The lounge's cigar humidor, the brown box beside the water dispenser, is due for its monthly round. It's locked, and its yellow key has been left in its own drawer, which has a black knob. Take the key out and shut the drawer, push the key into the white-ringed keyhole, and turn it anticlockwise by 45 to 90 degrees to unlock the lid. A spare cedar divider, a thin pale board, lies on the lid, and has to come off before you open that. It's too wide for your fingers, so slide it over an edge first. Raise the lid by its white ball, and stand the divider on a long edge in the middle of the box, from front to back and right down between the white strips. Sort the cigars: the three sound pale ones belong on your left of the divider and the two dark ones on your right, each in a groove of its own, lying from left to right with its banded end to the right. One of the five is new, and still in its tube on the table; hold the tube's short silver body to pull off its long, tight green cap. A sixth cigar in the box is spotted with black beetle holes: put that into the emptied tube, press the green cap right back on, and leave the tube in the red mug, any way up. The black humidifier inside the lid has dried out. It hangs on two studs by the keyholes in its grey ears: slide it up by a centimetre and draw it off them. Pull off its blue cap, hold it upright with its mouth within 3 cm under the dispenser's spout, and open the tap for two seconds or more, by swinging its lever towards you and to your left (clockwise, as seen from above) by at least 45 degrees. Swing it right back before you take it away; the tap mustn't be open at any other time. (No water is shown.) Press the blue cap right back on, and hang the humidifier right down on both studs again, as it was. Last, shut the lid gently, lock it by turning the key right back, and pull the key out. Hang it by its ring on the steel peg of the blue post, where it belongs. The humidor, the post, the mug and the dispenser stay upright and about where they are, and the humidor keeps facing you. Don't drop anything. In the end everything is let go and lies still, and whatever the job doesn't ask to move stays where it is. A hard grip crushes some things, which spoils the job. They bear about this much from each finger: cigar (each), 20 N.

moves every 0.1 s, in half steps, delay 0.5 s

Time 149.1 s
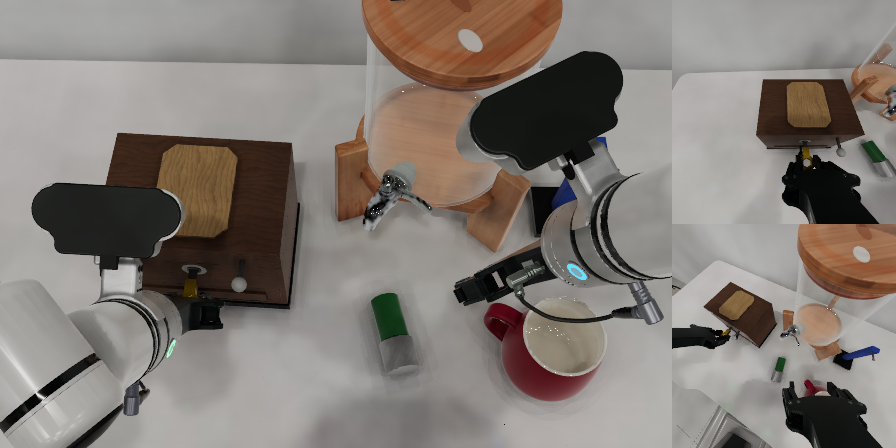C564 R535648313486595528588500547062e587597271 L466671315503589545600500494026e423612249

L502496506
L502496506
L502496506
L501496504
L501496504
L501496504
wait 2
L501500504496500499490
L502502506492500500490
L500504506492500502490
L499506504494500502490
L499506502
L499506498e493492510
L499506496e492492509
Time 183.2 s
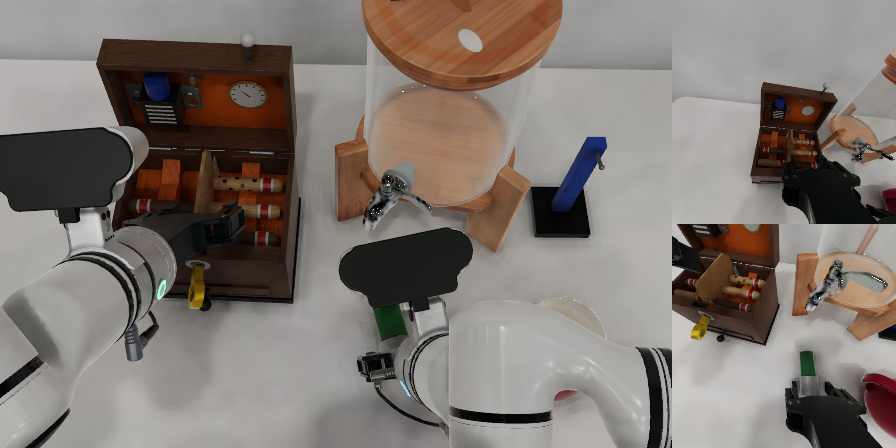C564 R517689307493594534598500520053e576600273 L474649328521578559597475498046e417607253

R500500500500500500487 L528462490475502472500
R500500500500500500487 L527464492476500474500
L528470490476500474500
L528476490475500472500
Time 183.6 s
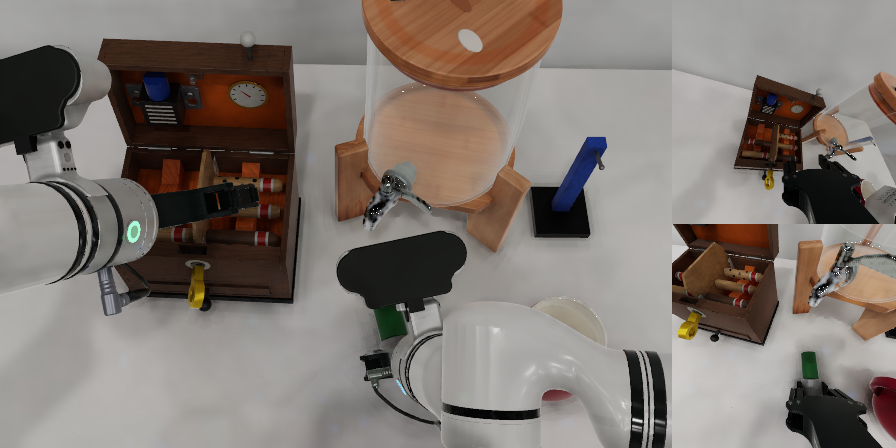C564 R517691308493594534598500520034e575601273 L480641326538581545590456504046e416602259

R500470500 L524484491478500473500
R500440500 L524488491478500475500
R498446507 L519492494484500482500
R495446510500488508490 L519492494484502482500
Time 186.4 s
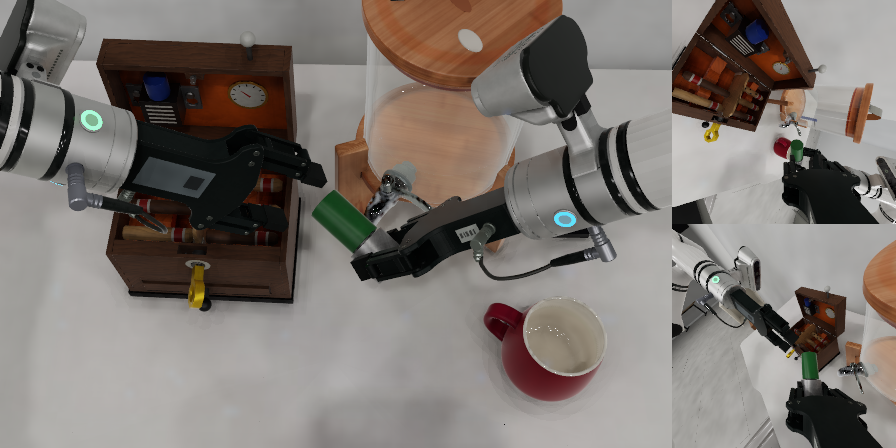C564 R508644315430571504550545574034e601582270 L494631322577563510557425532046e421599265

R498496501
R498496501
R498496501
hold
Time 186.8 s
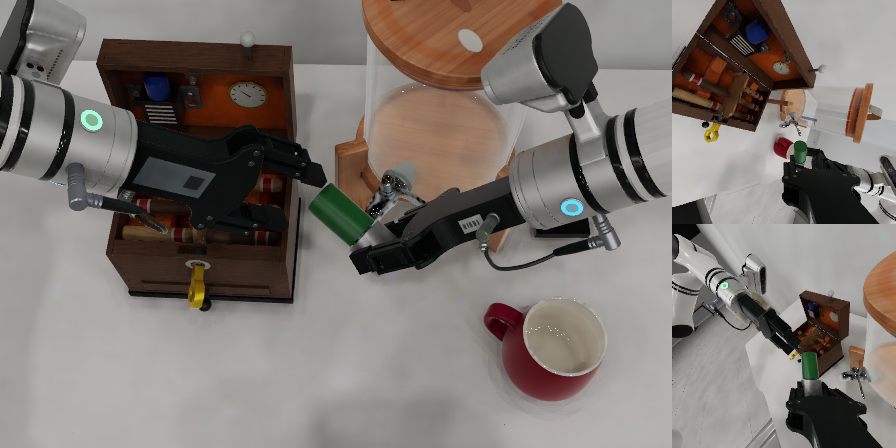C564 R508642316428570503548546574034e601583271 L494631322577563510557425532046e422599265

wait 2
L520520503
L539542505499500498500
L547544503
L542536502
L526518503502500499463
L510506499500500500463
L502500501500500500474
L500500500500500500480
L500500500500500500480
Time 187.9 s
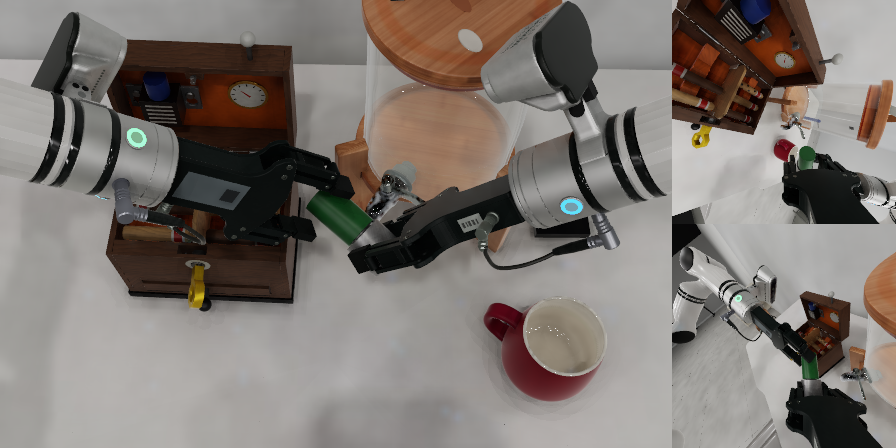C564 R508642316428570503548546575034e601583271 L502639322577562510557424533041e425602265

L500500500502500499480
L493498506
L485496513
L477492521
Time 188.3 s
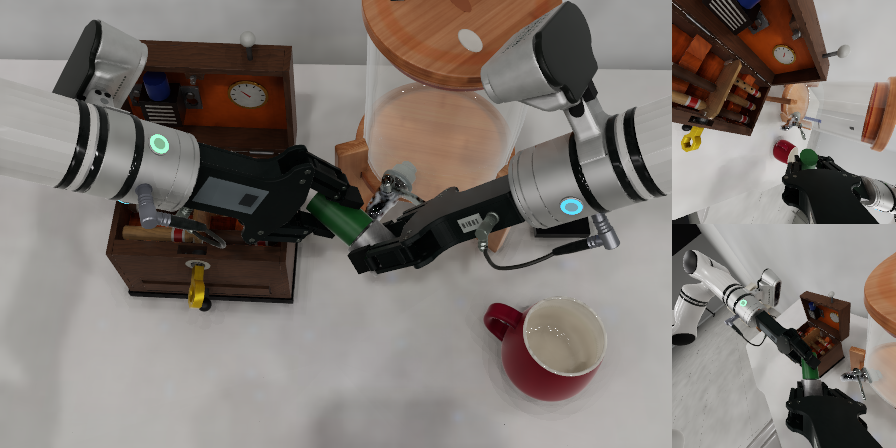C564 R508642316428570503548546575034e601583271 L503639323577562510557424533030e426602265

L470492527
R505506496 L457490537
R505508494 L448488544
R502504501 L463496517509502508490
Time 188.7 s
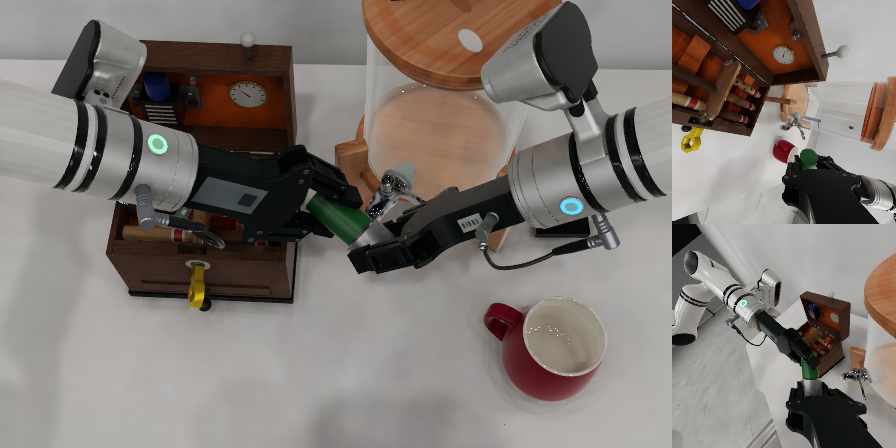C564 R507641316428569503548547575034e601583271 L502639323578562510556424532030e426601266

L467512495518506518490
L473532470524506524490
L476540461526506526490
L481544456526506524490
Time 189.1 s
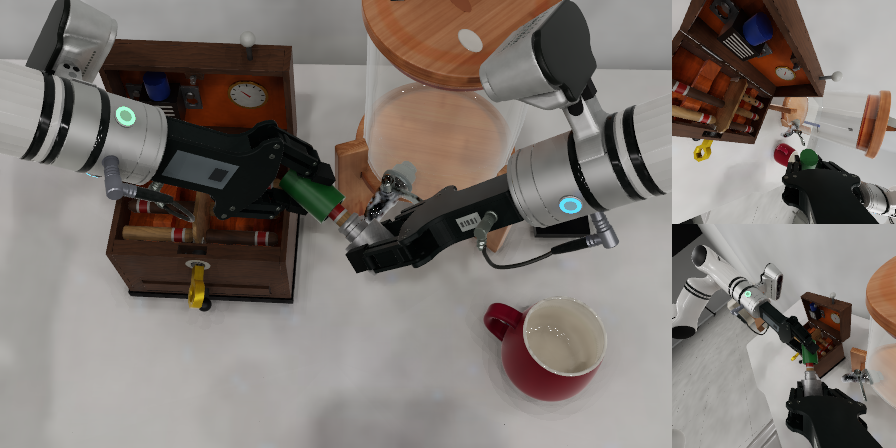C564 R507641316428569503547546575034e600583271 L494637329577563511557424531030e424599267

L482542457526506524490
L482542457528506523490
L482540457528504523490
L478544459526504526490
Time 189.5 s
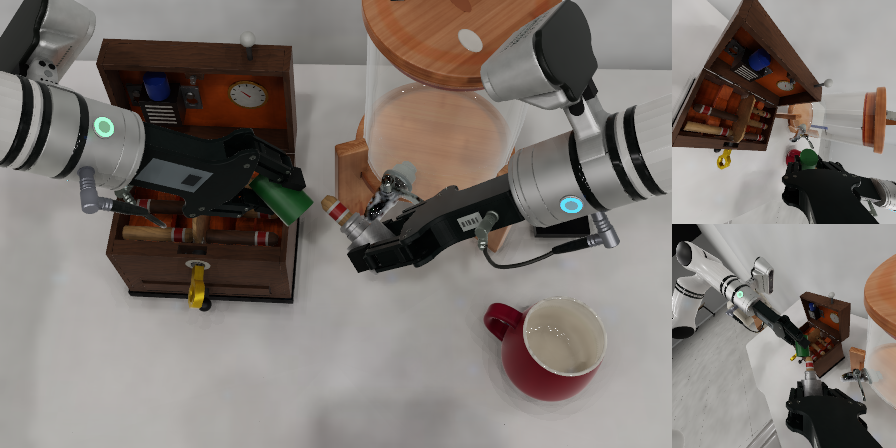C564 R508642316428569503548546575034e601583271 L489642324566572519571431515030e420602261

L477544463526504526490
L474548468528504523490
L471552473528504523490
L464558477528504523490
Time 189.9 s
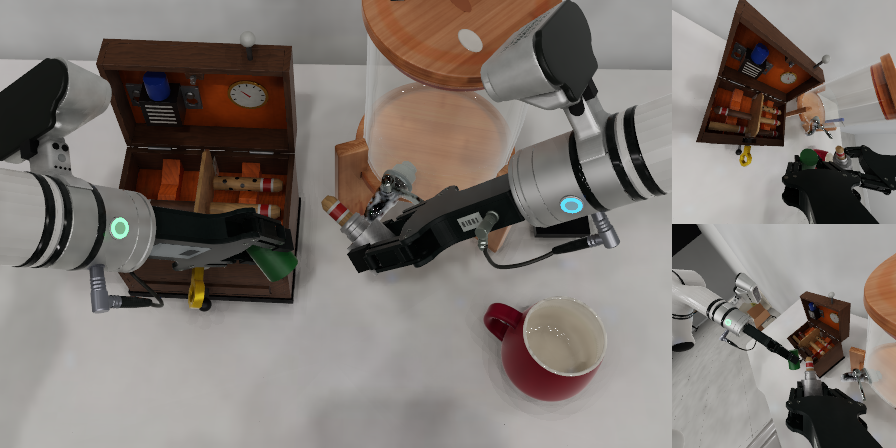C564 R508642316428569503548546575034e601583271 L486649316556578530581441501029e418609250

L462560482528504523490
L474538489514500513490
L474536489514500513490
L470546490524504518490
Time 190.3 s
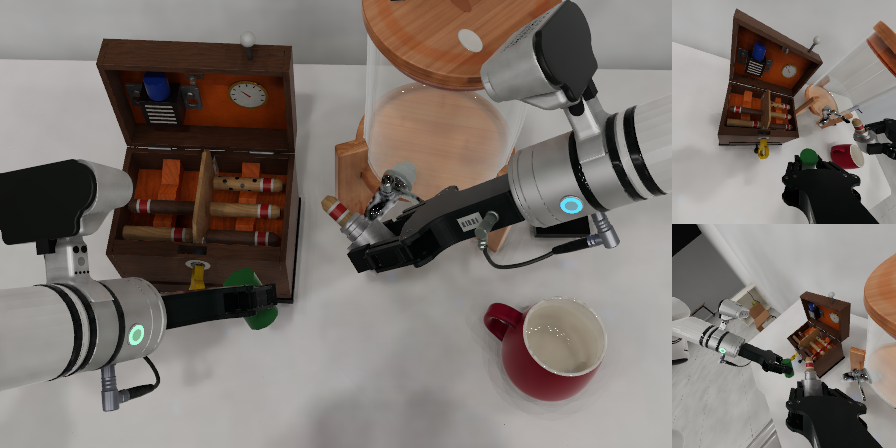C564 R508642316428569503548546575034e600583271 L481661309541579545591461485029e418614233

L473544485515502515490
L474534491513500511490
L478532496518502512490
L476538488514502513490
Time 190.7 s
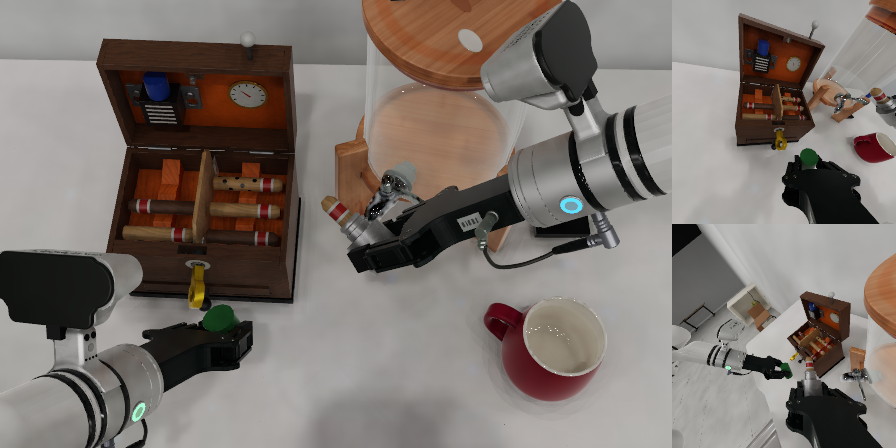C564 R508642316428569503548546575034e600583271 L475669307533576556594476477029e418616218

L483526492511502509490
L488520493509500508490
L490518495508500506490
L493514496506502507490
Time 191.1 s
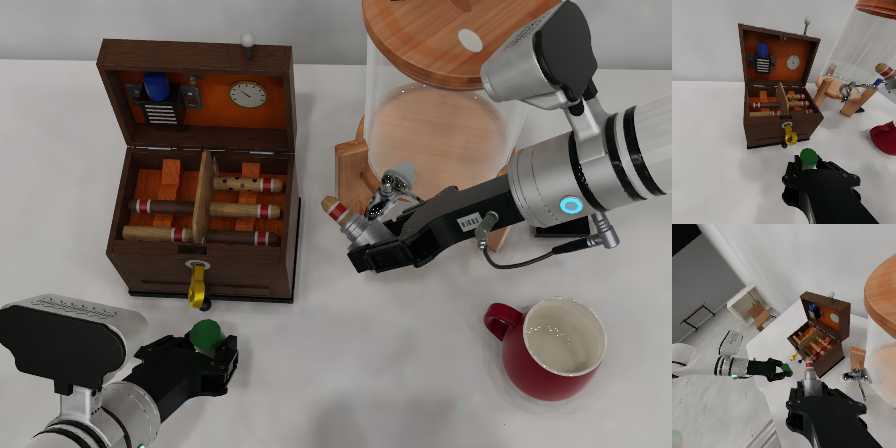C564 R508642316428569503548546575034e600583271 L471676306528573563595486474029e420616209

L493512496506502505490
L494512495506500505490
L493514496506500505490
L495512497506502505490
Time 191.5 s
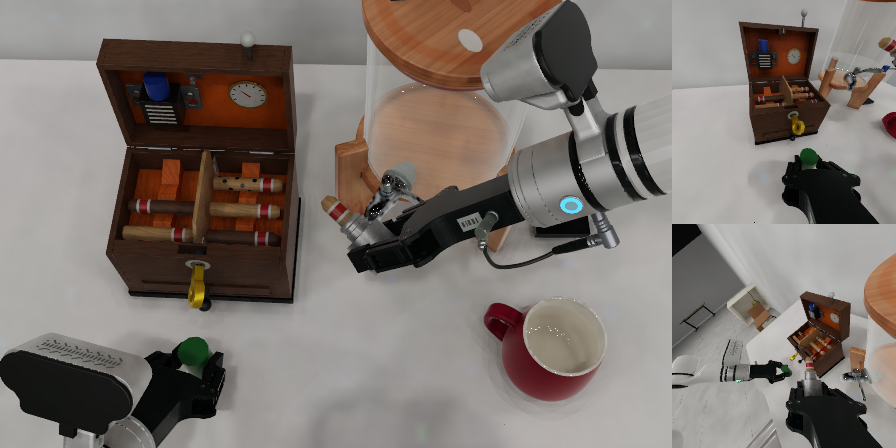C564 R508642316428569503548546575034e600583271 L468681304524569568596495472029e423615202

L497506497
hold
hold
hold
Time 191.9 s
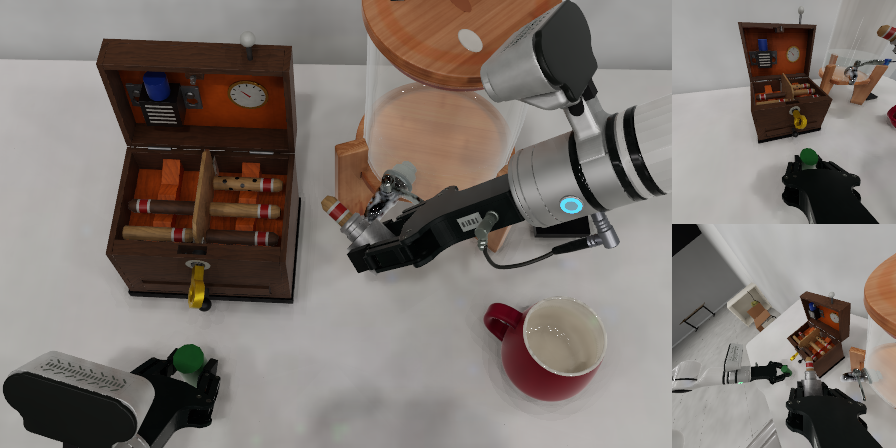C564 R508642316428569503548546575034e600583271 L466684304522568570596499471029e425614199

hold
L501508502
L501518502
L498520501
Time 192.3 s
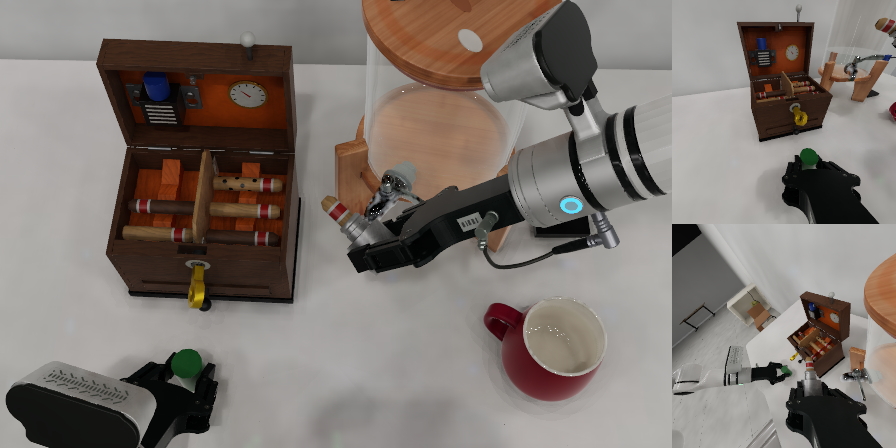C564 R508642316428569503548546575034e600583271 L466685303522567571596500471029e426614198

L499514502
L499506502502498499517
L498504501500498500517
L498504499498500499514
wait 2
